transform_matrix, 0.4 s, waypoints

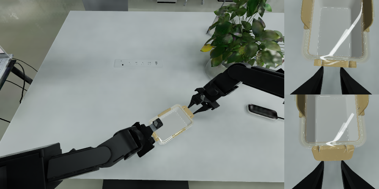R 439 -197 67, -27 47 -84, 87 50 0, 31. L 326 -2 66, 31 -47 -83, -84 -54 -1, 30. Base. Camera 221 27 593, 49 0 -87, 1 -100 0
right matrix: -0.415 0.869 -0.270 0.439 0.730 0.495 0.470 -0.197 0.542 -0.002 -0.840 0.067; gripper: 0.031
left matrix: 0.439 -0.843 0.311 0.326 -0.699 -0.538 -0.471 -0.002 0.564 -0.011 -0.825 0.066; gripper: 0.030
base: 0.000 0.000 0.000

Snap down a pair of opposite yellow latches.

right matrix: -0.411 0.867 -0.281 0.435 0.721 0.498 0.482 -0.190 0.558 -0.004 -0.830 0.065; gripper: 0.030
left matrix: 0.438 -0.843 0.311 0.328 -0.697 -0.537 -0.476 -0.008 0.568 -0.008 -0.823 0.063
